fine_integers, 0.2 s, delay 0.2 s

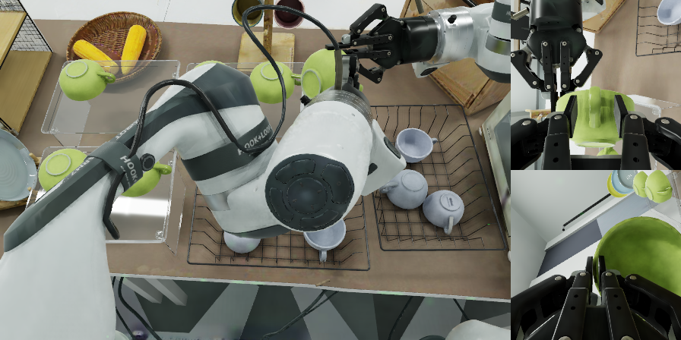R 483 -82 379, -21 98 1, -53 -11 -84, 8. L 397 -106 379, 80 -24 -55, -58 -7 -81, 39. Camera -8 4 855, 47 6 -88, 6 -100 -3
48255,-8244,37899,-15691,2781,6153,823,39731,-10571,37896,-16653,17558,-11243,3852

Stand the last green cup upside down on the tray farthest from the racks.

48160,-8156,37822,-15739,2767,6147,0,39976,-11185,37918,-16684,17711,-11223,32
